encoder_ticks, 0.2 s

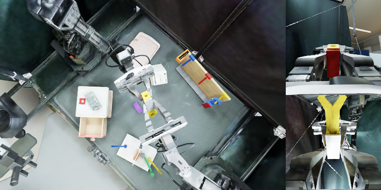R joints 11 -17 25 -73 32 -98, 19 -5 359, 34 90 -28, -93 36 2, 26. L joints 19 5 43 30 -89 -24, 32 27 352, -27 -78 57, -94 33 1, 24. Camera -29 -15 885, 11 10 -99, 69 -72 0
2168,1857,2331,1213,2411,937,26,2263,2106,2538,2390,1032,1771,24

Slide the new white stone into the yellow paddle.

2168,1858,2331,1214,2411,937,52,2259,2105,2538,2390,1043,1773,0
